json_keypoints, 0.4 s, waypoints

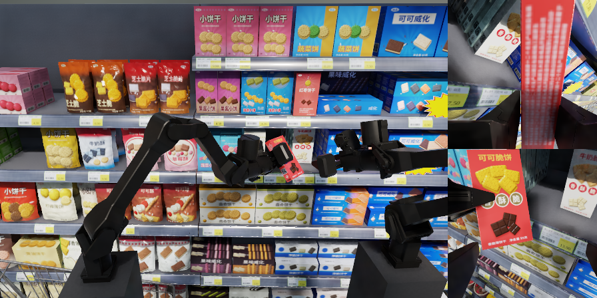R 270 -256 137, 83 42 -38, 45 -89 -1, 85. L 359 -140 102, 64 -76 -13, -50 -54 68, 18. Camera -554 105 538, 92 -5 -39, -6 -100 0
{"right": {"points": [171.0, -305.7, 183.2, 246.6, -208.7, 137.7, 293.7, -302.9, 137.0]}, "left": {"points": [282.1, -48.5, 117.6, 349.0, -149.9, 115.2, 368.3, -129.3, 89.3]}}

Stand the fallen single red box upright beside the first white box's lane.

{"right": {"points": [171.1, -305.7, 183.3, 246.5, -208.4, 137.9, 293.9, -303.2, 137.2]}, "left": {"points": [274.6, -27.8, 113.0, 357.1, -115.6, 100.4, 376.0, -90.2, 90.4]}}
